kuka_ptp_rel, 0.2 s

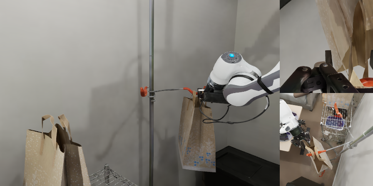R joints -17 -29 -13 -143 -51 155 63, 468 -295 389, 51 -57 -65, 79 61 8, 52. Camera 59 635 580, 70 -70 -16, -71 -71 0

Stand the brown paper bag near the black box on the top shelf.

PTP_REL {A1 -0.22, A2 0.33, A3 0.03, A4 0.03, A5 -0.20, A6 0.34, A7 0.19}
GRIP(52.2)
